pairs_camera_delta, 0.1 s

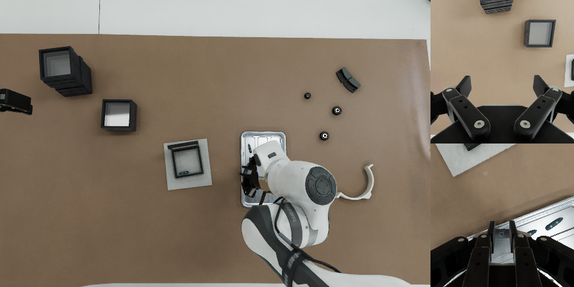R 91 86 842, -32 2 95, 37 -92 14, 20. L -429 -68 577, -1 12 99, 100 0 1, 88. Camera 886, 3 -15 -99

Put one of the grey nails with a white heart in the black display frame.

R: position x=-21 y=+1 z=-20 rotation rx=-2.8 ry=+4.4 rz=+8.9 grip=-20
